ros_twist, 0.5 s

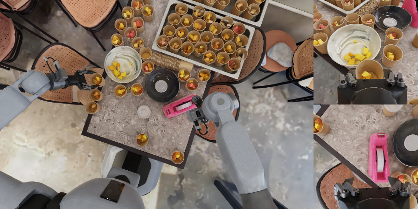R 498 -245 200, -1 1 -100, 75 66 0, 88. L 497 293 128, 37 -49 -79, -80 -60 0, 69. Camera 424 -63 1053, 5 1 -100, 31 -95 0

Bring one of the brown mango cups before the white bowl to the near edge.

right_twist: {linear: {x: 0.000, y: 0.000, z: 0.000}, angular: {x: 0.00, y: 0.00, z: 0.00}}
right_gripper: {position: 0.090}
left_twist: {linear: {x: -0.092, y: -0.264, z: 0.150}, angular: {x: -0.01, y: -0.01, z: -1.02}}
left_gripper: {position: 0.061}
